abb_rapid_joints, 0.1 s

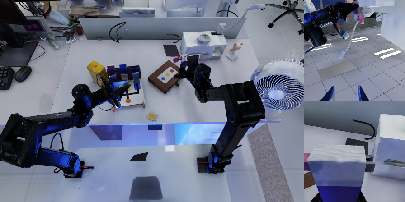R joints 8 101 42 45 -5 0, 476 -211 118, 93 24 -28, 25 -97 -2, 32. L joints -20 81 26 57 41 -177, 309 70 203, 49 -87 0, 87 49 2, 24. Camera -121 -16 832, 48 -2 -88, -3 -100 1
T_ROB_R: MoveAbsJ [8.2,101.0,42.4,45.0,-5.5,-0.3], vmax, fine, tool0;
T_ROB_R: g_MoveTo 32.1;
T_ROB_L: MoveAbsJ [-19.8,80.8,25.6,56.7,40.8,-176.8], vmax, fine, tool0;
T_ROB_L: g_MoveTo 24.2;

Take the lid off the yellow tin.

T_ROB_R: MoveAbsJ [5.5,102.2,45.2,40.6,-8.1,-1.6], vmax, fine, tool0;
T_ROB_R: g_MoveTo 25.5;
T_ROB_L: g_MoveTo 24.4;
